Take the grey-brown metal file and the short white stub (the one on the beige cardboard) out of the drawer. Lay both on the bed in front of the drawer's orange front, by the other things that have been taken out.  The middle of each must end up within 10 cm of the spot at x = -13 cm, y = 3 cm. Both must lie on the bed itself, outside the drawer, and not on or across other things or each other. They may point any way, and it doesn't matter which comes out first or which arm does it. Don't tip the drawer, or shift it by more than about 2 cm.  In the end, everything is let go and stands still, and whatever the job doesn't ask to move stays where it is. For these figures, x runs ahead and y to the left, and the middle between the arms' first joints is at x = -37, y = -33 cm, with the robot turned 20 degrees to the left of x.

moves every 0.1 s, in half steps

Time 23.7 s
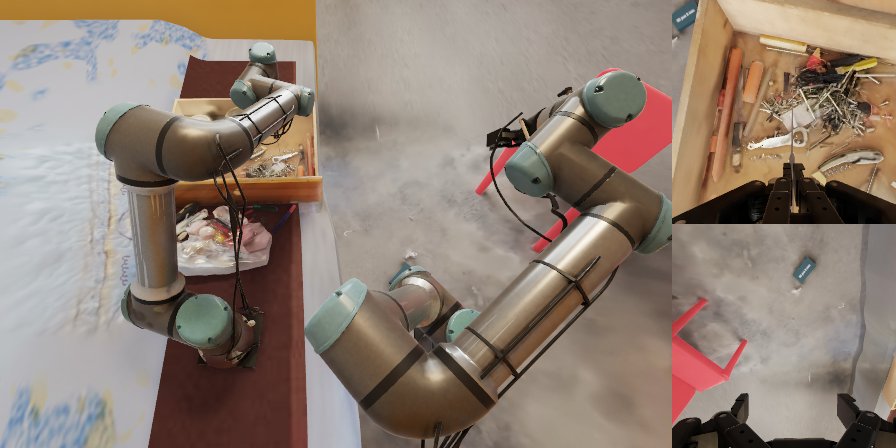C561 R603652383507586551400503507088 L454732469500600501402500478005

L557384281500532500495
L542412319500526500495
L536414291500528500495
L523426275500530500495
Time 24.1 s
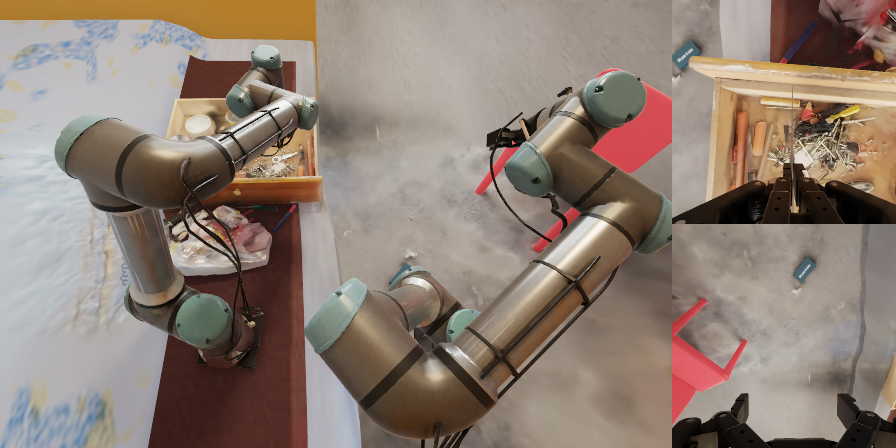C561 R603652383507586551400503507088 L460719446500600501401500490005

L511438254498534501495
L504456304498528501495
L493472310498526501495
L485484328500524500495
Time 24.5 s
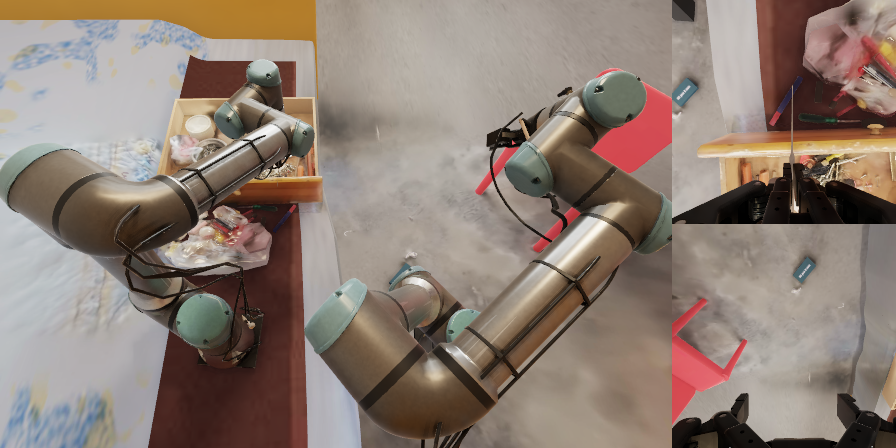C561 R603652383507586551400503507088 L461713420500600500400500502005

L483494344500522500495
L482498376500518500495
L487502415500512500495
L491504450500508500495
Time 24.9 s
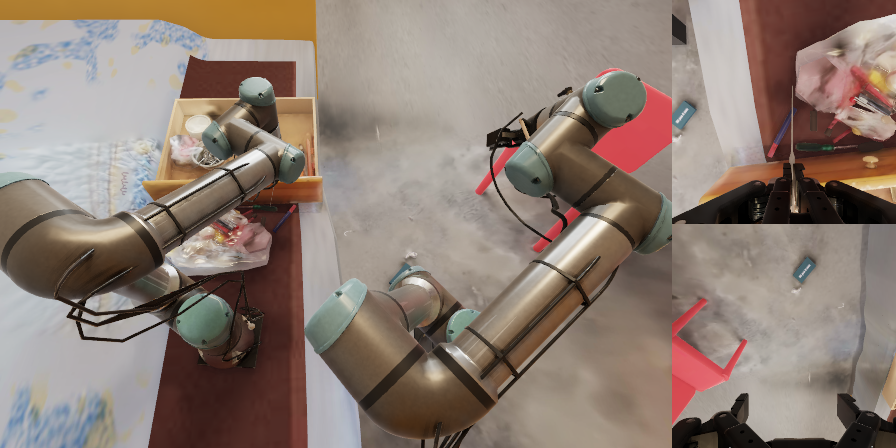C561 R603652383507586551400503507088 L459712405500600501400500509005

L494504472
L497502486
L497502493
L499502496
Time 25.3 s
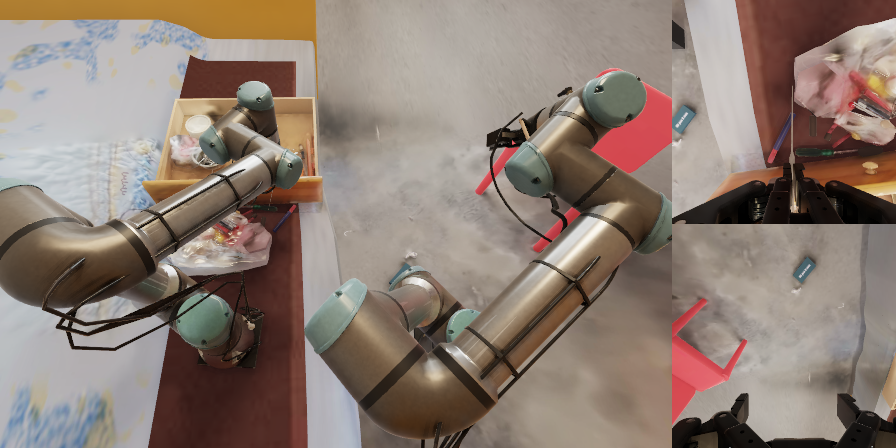C561 R603652383507586551400503507088 L459712403500600501401500511005

hold
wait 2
L505516496
L514552486500502500495
L526604473500506500495
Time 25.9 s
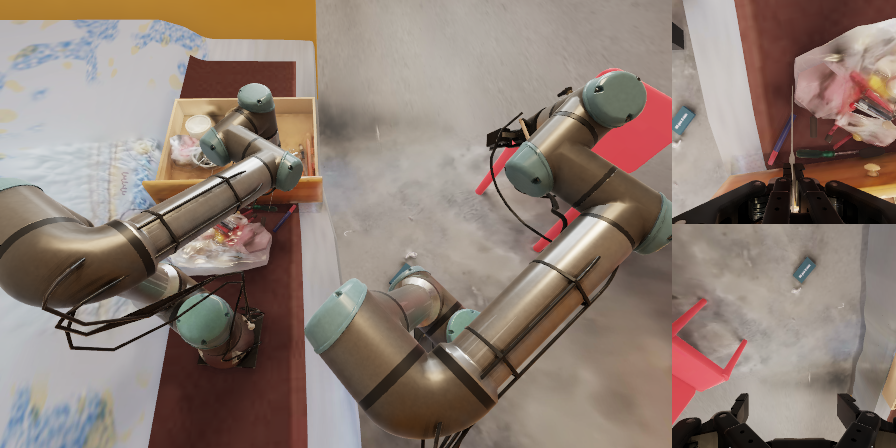C561 R603652383507586551400503507088 L459714402500600501401500511005

L535658450500510500495
L534698427500512500495
L526716405500514500495
L512710391500514500495
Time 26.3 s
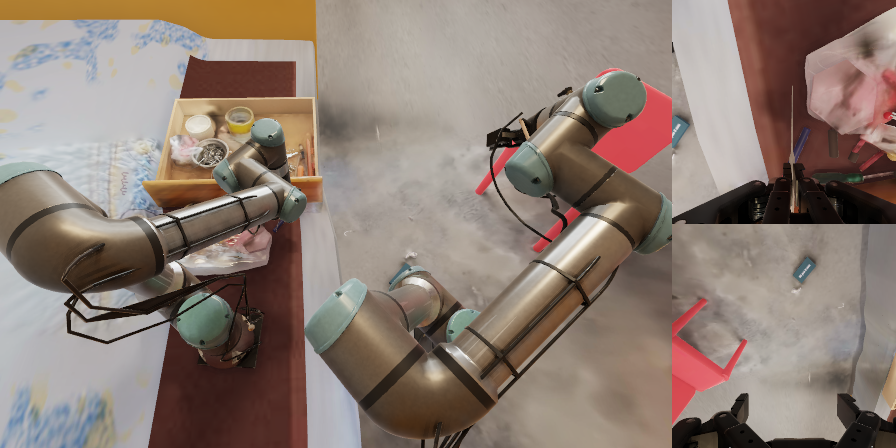C561 R603652383507586551400503507088 L463736394500600501401500516005

L498684389500514500495
L492640407500510500495
L490592435500508500495
L494552462
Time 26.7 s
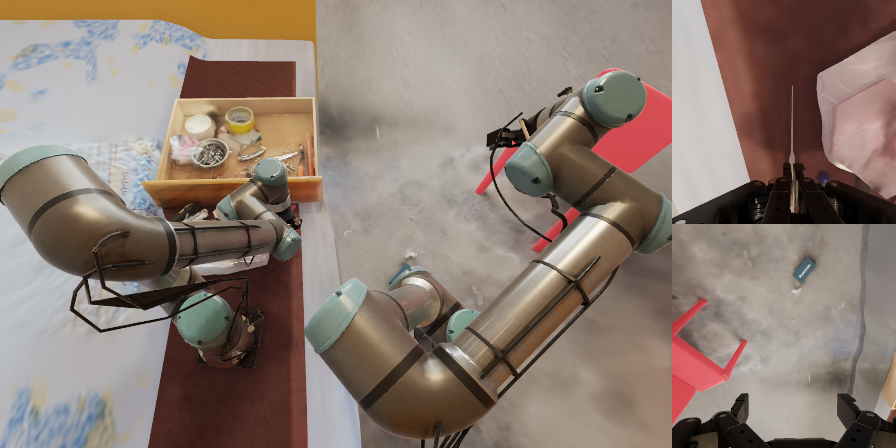C561 R603652383507586551400503507088 L463754383500600501402500521005

L495526481
L498512490
L499506496
hold
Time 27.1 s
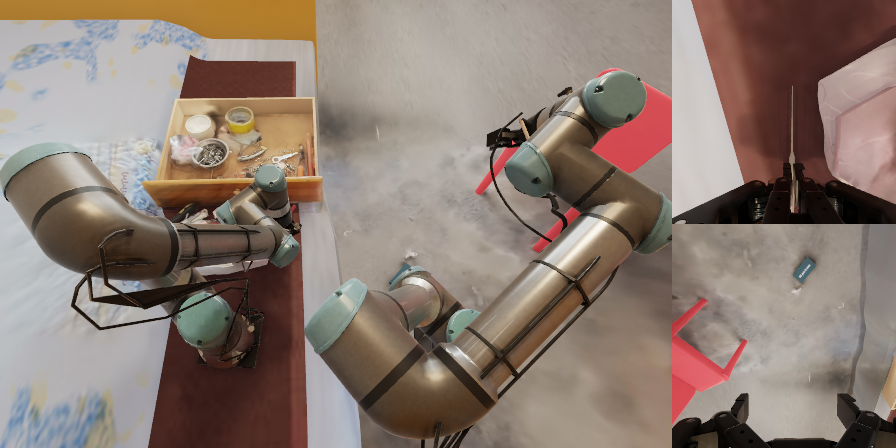C561 R603652383507586551400503507088 L463756381500600501402500522005

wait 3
L500506500
L500512500
L500512500
L500512500
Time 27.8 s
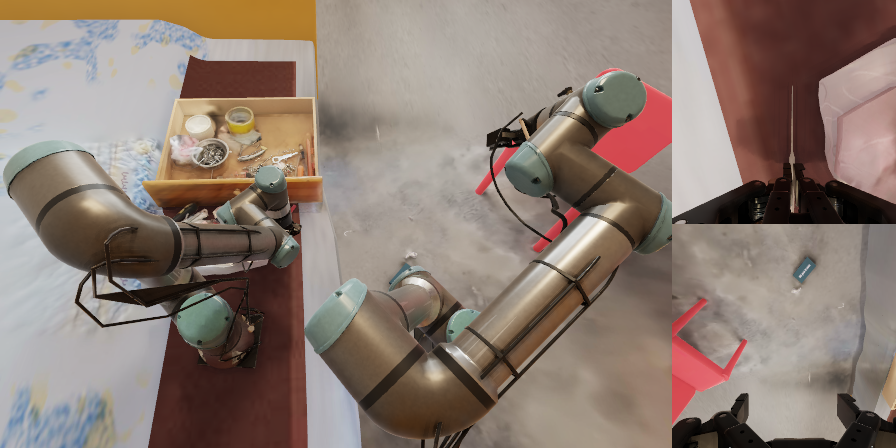C561 R603652383507586551400503507088 L463758381500600501402500522005

L500512500
L500510500
L500508500
L500506500500498500514
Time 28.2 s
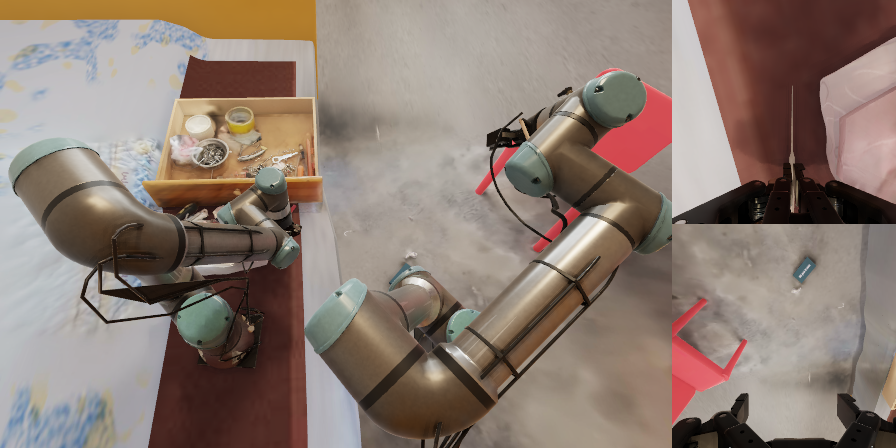C561 R603652383507586551400503507088 L463759381500600501402500522005

L500502500500498500513
L500500500500498500513
L500498500500500500513
L500486500500500500510
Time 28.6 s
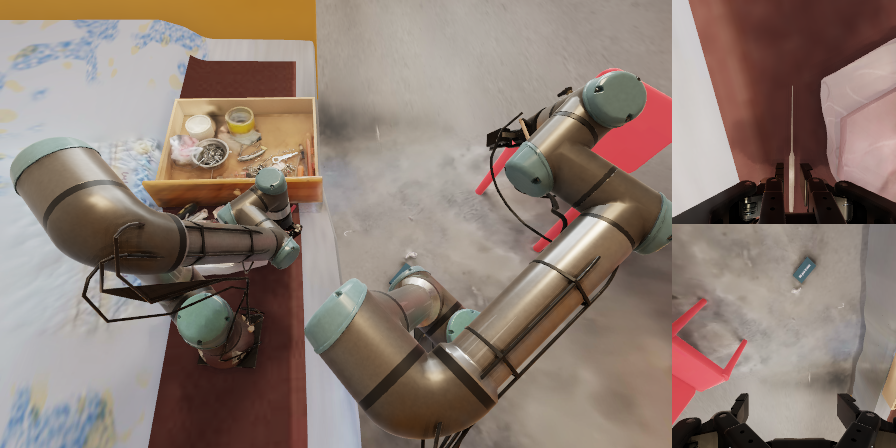C561 R603652383507586551400503507088 L463759381500600501402500521018

L500474500
L500464500
L501466502
L501474502
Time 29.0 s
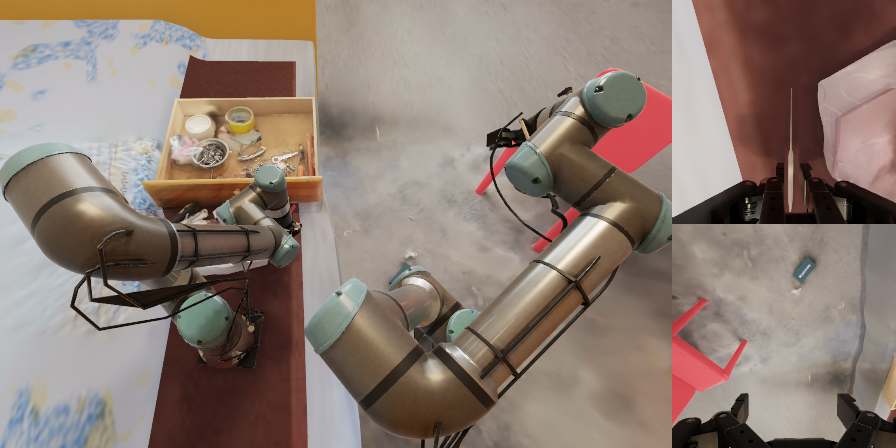C561 R603652383507586551400503507088 L462756381500600500402500521018

L501482502
L501490502
L501494502
L501496502
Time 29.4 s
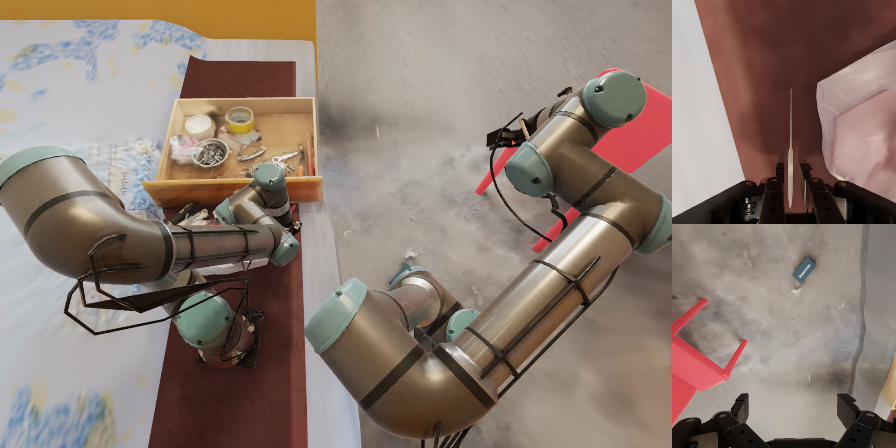C561 R603652383507586551400503507088 L462755381500600500402500521018

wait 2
L504488511500498500500
L508464538500490500500
L512428577500480500500
L513386617500468500500
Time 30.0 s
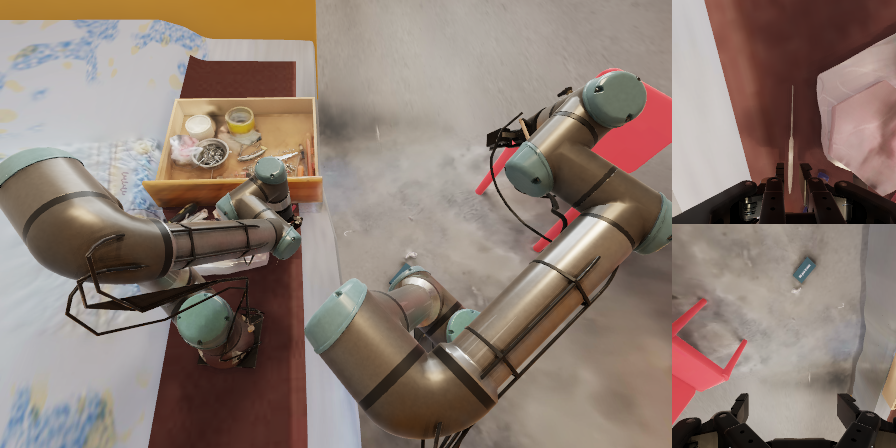C561 R603652383507586551400503507088 L463750385500600501402500518018

L503348649500458500500
L488318663500452500500
L472306661500450500500
L461316639500454500500
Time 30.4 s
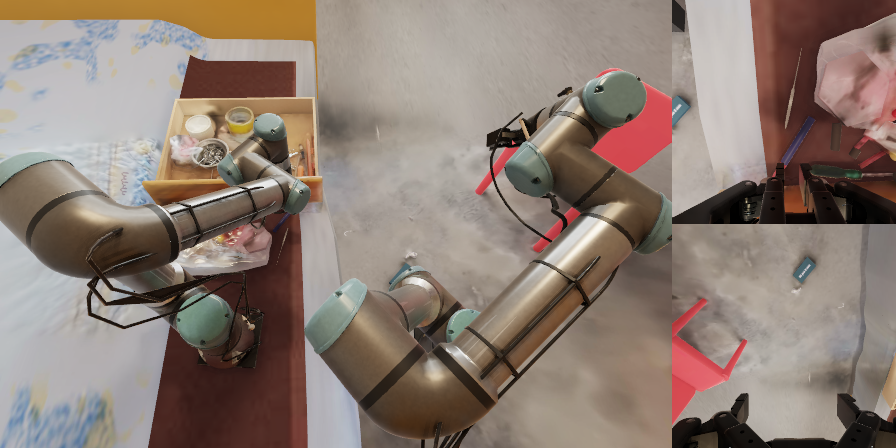C561 R603652383507586551400503507088 L463731404500600501400500500018

L461350605500464500500
L468398568500476500500
L479440540498486501500
L488470520498492501500
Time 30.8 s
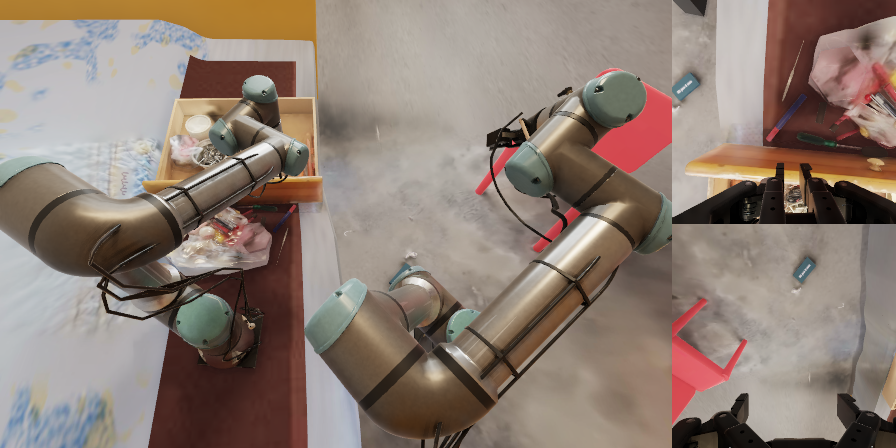C561 R603652383507586551400503507088 L459716414500600501401500488018

L495486510
L498496505
L499498503
hold
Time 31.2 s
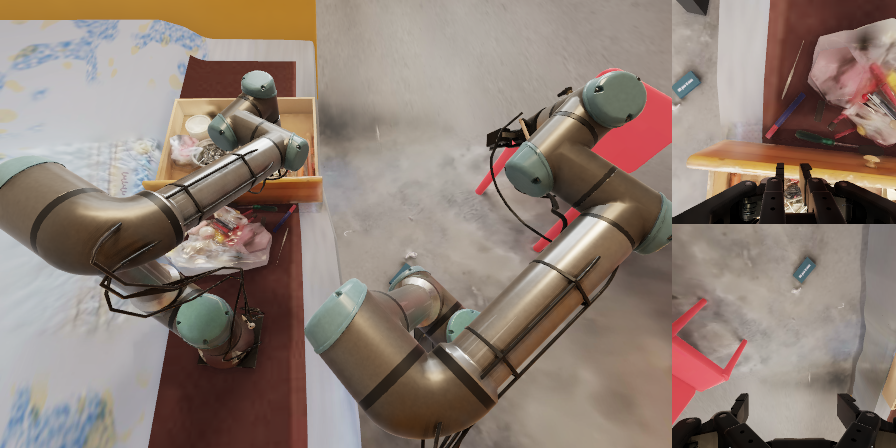C561 R603652383507586551400503507088 L459715415500600500401500487018

L501506513500496500500
L503522548500486500500
L505548597500472500500
L502582651500458500500
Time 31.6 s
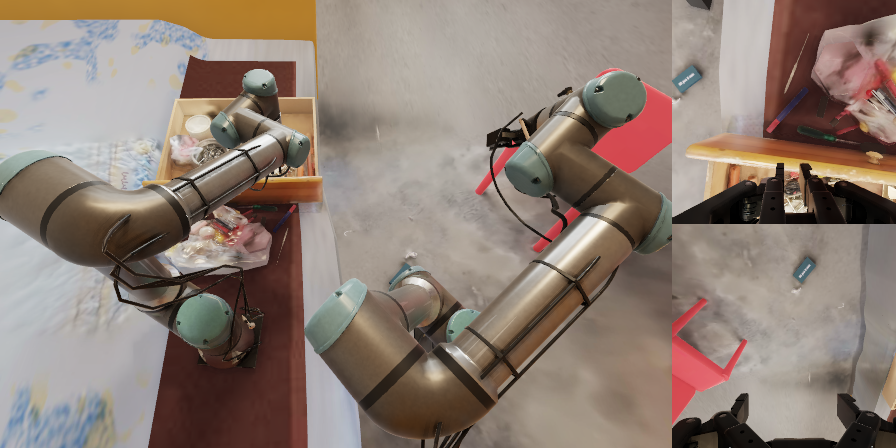C561 R603652383507586551400503507088 L459717420500600500402500482018

L495618695500444500500
L483650719500436500500
L481626674500448500500
L472638667500450500500
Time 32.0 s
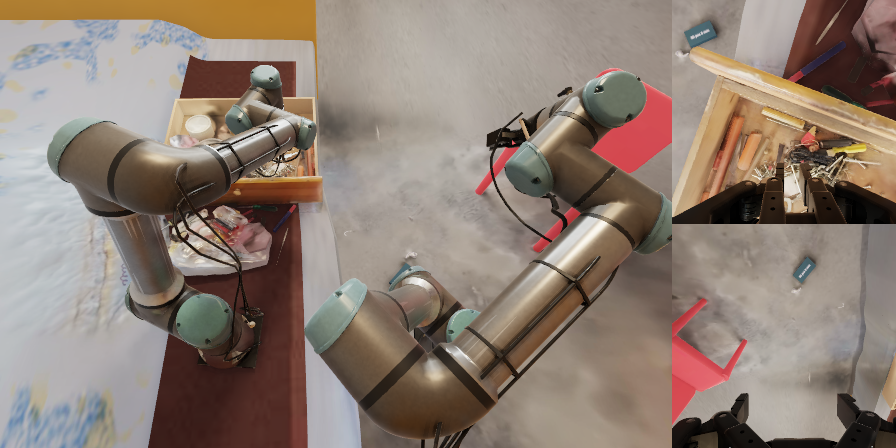C561 R603652383507586551400503507088 L458731443500600500409500459018

L466634646500456500500
L468616617500462500500
L476586582500474500500
L483556550500484500500
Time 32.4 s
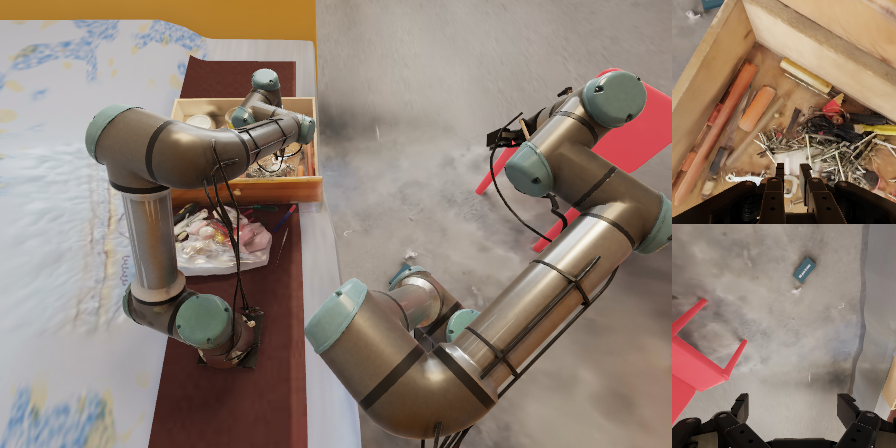C561 R603652383507586551400503507088 L455744457500600500416500446018

L491532527500492500500
L496516512
L498510507
L499506503
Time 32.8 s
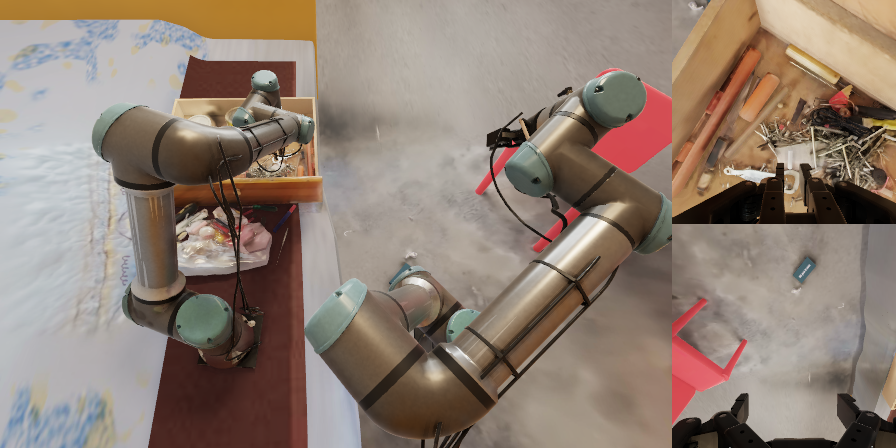C561 R603652383507586551400503507088 L454747460500600500417500444018

L501504502
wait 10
L499508498
L499518498
L501524497
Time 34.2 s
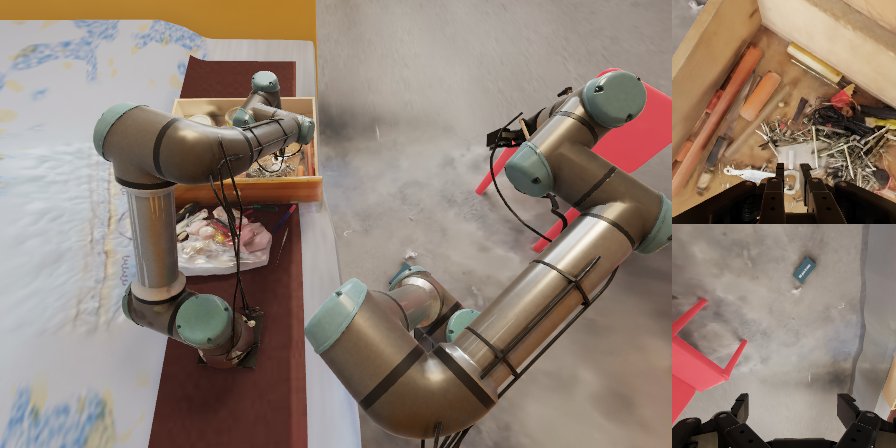C561 R603652383507586551400503507088 L454748460500600500418500443018

L501528497
L501528497500502500500
L501528497
L499526498
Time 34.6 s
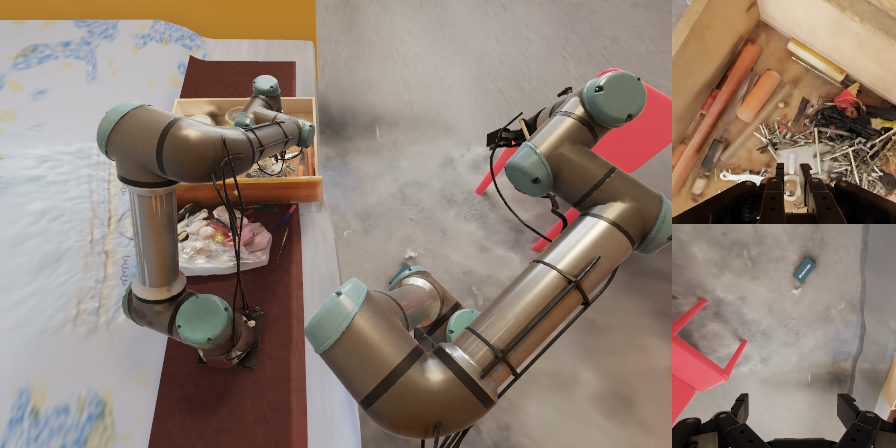C561 R603652383507586551400503507088 L454751460500600500417500444018

L499524498
L499522498
L499520496
L499518496500502500500
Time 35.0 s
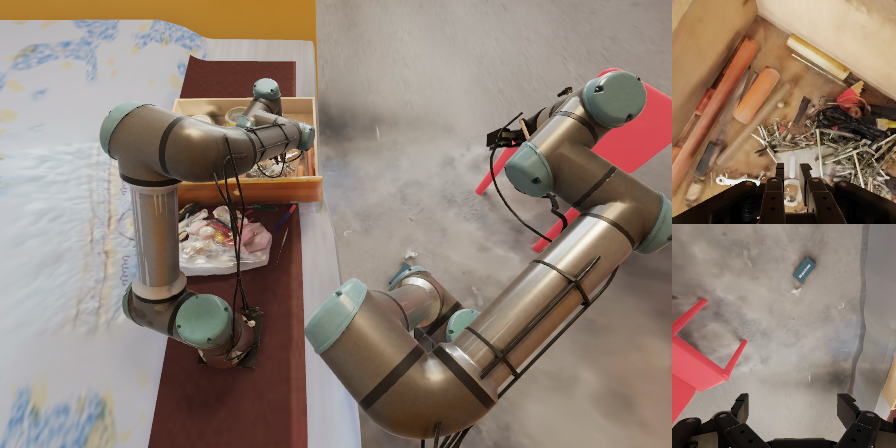C561 R603652383507586551400503507088 L454754460500600500417500444018

L499512498
L499512498
L499510498
L499510498
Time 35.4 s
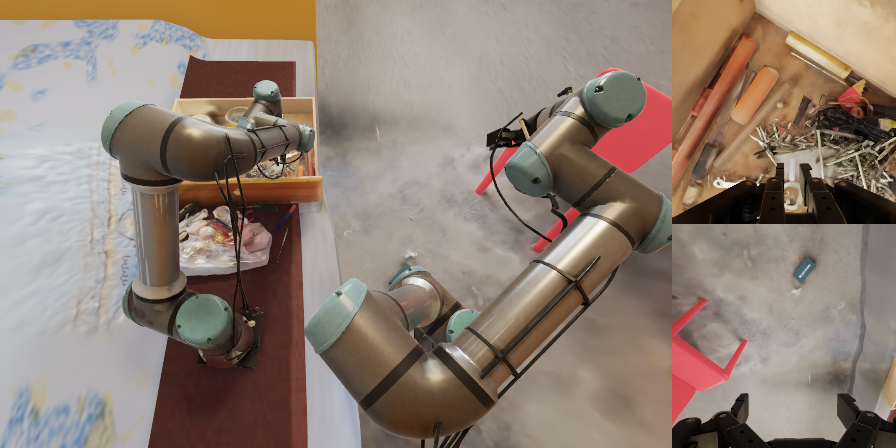C561 R603652383507586551400503507088 L454755460500600500417500444018

L499510498
L499510498
L499510498
L499510498
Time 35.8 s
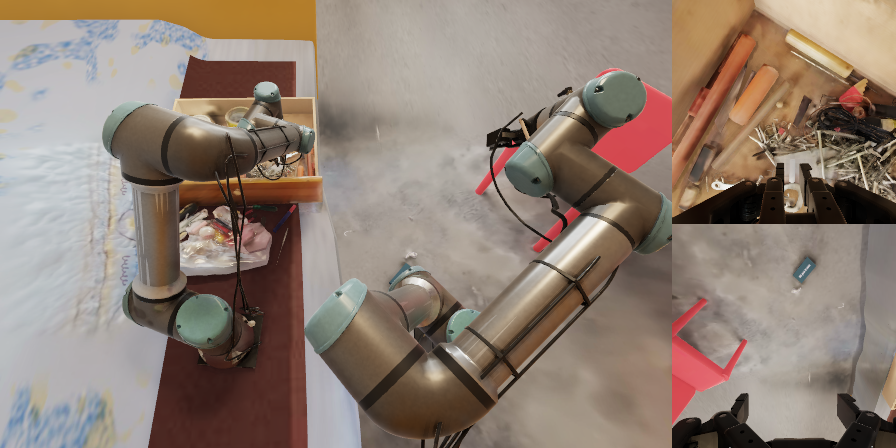C561 R603652383507586551400503507088 L454756460500600500417500445018

L499508498
L499508498
L499508498
L499510498
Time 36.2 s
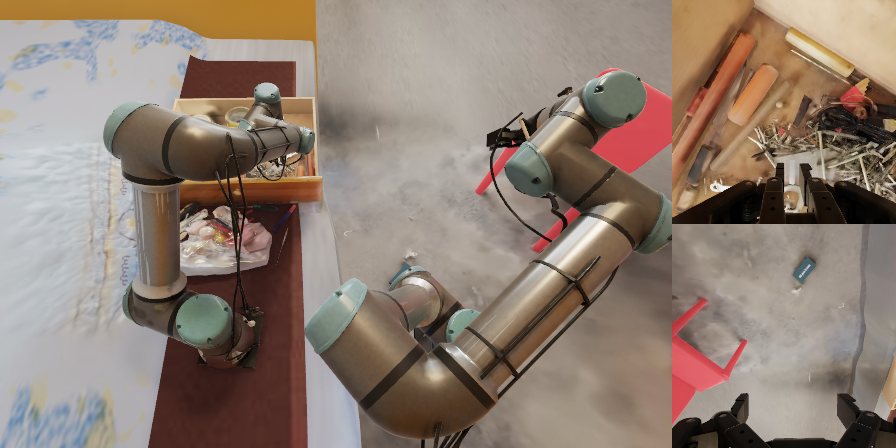C561 R603652383507586551400503507088 L454757460500600500417500445018

L499510498
L499508498
L499506498
L499506498
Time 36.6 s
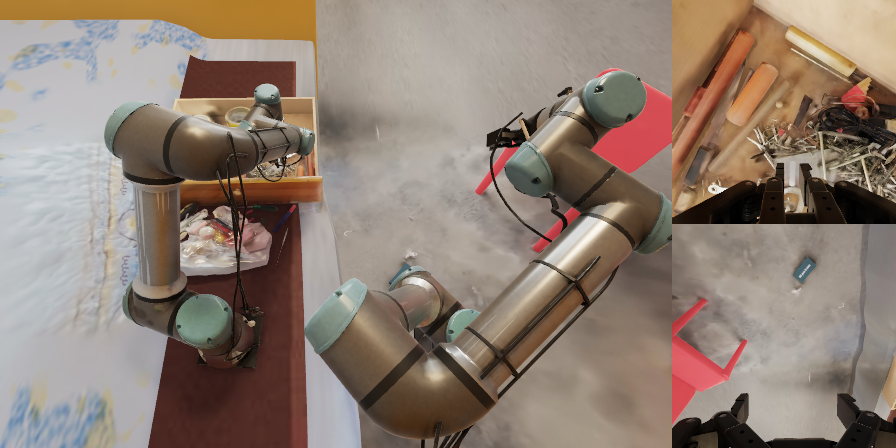C561 R603652383507586551400503507088 L454758460500600500417500445018

L499506498
L500504500
L500504500
hold
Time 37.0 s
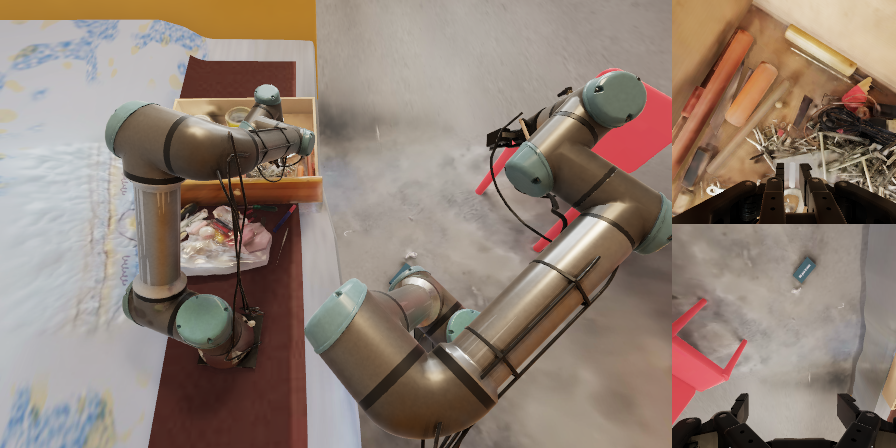C561 R603652383507586551400503507088 L454759460500600500417500445018

hold
hold
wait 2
L500500500500502500482
L500500500500502500482
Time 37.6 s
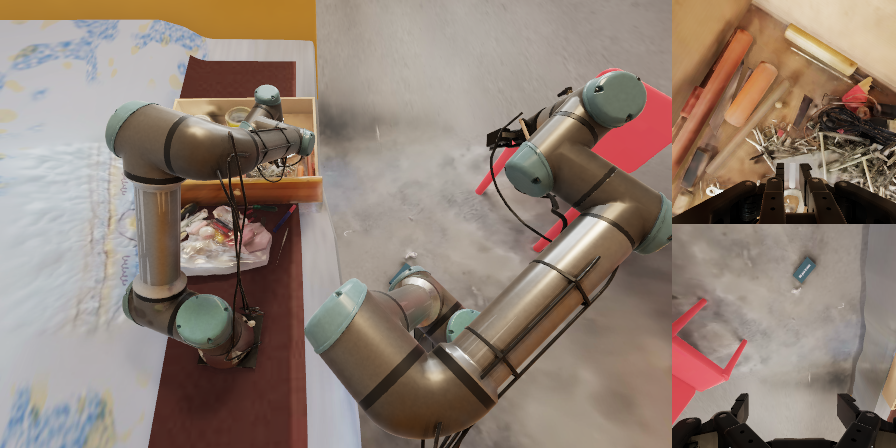C561 R603652383507586551400503507088 L454759460500600500417500445018

L500500500500502500482
hold
L500500500500500500489
L500500500500500500495
